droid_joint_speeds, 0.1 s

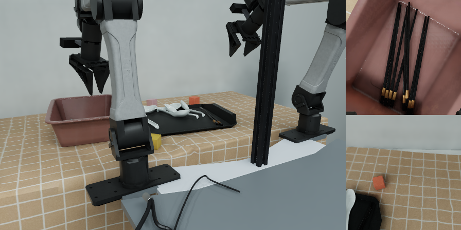R joints 0 72 72 -42 -1 1, 334 -293 237, 74 2 -67, 1 -100 -2, 74. L joints -4 99 89 -66 -7 -22, 334 282 152, 26 10 -96, 33 -95 -1, 32. Camera -502 490 330, 83 -48 -30, -50 -87 0

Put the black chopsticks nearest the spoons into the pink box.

[0.00, 0.00, 0.00, 0.00, 0.00, 0.00, 0.00, 0.01, 0.02, 0.06, -0.05, 0.01, 0.02, 0.57]
